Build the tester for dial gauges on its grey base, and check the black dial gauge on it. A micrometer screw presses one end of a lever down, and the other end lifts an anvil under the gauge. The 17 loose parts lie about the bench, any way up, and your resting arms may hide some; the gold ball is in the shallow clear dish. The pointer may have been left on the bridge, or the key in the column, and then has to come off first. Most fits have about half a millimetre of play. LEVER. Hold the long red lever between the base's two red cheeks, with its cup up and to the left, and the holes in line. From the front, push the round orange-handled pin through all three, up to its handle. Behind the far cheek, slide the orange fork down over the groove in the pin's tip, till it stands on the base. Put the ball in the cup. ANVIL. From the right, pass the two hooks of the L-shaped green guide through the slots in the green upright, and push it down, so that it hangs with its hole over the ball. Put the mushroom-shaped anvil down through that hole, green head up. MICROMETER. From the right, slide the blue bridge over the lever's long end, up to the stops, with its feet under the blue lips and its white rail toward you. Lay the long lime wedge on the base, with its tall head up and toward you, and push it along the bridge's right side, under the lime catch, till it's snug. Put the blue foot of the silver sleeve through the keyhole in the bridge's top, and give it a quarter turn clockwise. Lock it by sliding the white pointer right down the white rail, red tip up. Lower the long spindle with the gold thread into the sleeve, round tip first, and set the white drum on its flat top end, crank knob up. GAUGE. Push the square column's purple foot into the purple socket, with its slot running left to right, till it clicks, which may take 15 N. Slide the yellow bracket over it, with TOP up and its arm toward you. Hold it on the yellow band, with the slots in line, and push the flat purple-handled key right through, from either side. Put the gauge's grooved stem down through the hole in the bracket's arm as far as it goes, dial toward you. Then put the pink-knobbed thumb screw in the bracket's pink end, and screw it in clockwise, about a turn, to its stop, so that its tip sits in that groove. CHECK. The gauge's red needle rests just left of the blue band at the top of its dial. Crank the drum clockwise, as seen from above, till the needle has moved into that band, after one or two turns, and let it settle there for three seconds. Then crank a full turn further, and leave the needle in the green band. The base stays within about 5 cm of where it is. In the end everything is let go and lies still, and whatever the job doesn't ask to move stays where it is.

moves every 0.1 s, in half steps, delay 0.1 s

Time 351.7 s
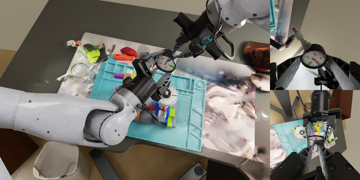C562 R527621341454588510425455549011e591551267 L526627343567500575458418538065e412593292

R500502498500500500489
R500502498500500500489
R500502498500500500489
hold
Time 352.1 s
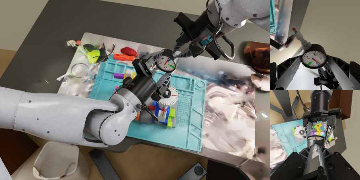C562 R527621341454588510425455549011e591551267 L526627343567500574458418538065e412593292

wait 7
L500500500500500500514
L500500500500500500510
L500500500500500500508
L498506500
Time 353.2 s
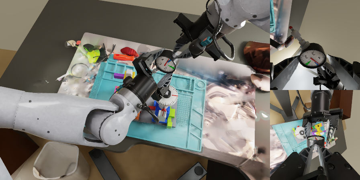C562 R527621341454588510425455549011e591551267 L526626343567499574457418537074e412593292

L498506500
L498506500
L498506500
L498506500
L498504500
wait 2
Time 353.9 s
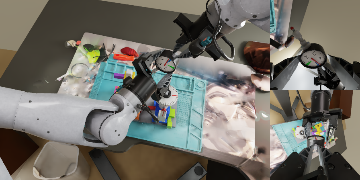C562 R527621341454588510425455549011e591551267 L526626343567500574458418538074e411593291

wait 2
L486500484
L471500468
L452504462498498498500
L439506466495496497500
L450506477495496497500
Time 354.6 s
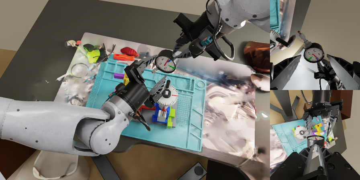C562 R527621341454588510425455549011e590551267 L517627336566500575457418538074e406593285

R482504498501494492490 L449512497494492497500
R463508495500488484490 L439518510489490495500
R448508491499484480490 L429522516487488494500
R446506491502482482490 L430520520487488494500
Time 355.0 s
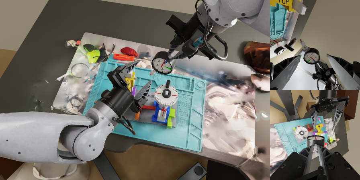C562 R521622340461592507419462545011e585549270 L506631337561504579452423541074e398593276

R446506491502482482490 L430522520487488496500
R450508491500484482490 L428522522487486496500
R467506494501490490490 L456512514492490497500
R467506492500490488490 L456510514494492497500
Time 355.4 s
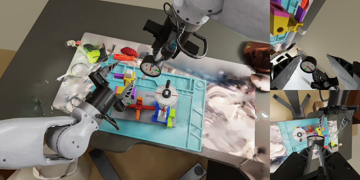C562 R513624339471596504411471536011e574548274 L493636340555509583446428544074e393592266

R461506493500488484490 L444516516489490495500
R446508489500484482490 L426524522487486494500
R465506493501490490490 L456512514494492497500
R465506493501490490490 L456512514494492497500
